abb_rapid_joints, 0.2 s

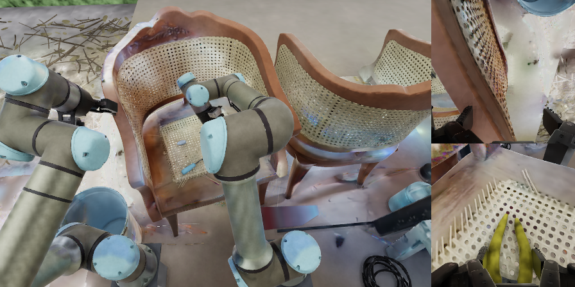R joints 107 -56 82 -86 -108 -26, 505 -56 83, -37 -44 -82, -76 65 0, 59. L joints 72 -126 112 -104 -82 -15, 378 324 424, 48 -1 -88, 1 100 -1, 88. Camera -138 -31 992, 56 0 -83, -2 -100 -2
T_ROB_R: MoveAbsJ [107.4,-56.0,82.3,-86.2,-108.2,-26.3], vmax, fine, tool0;
T_ROB_R: g_MoveTo 58.6;
T_ROB_L: MoveAbsJ [71.6,-126.4,112.3,-104.3,-82.1,-15.3], vmax, fine, tool0;
T_ROB_L: g_MoveTo 87.6;

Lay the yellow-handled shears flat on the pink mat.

T_ROB_R: g_MoveTo 18.7;
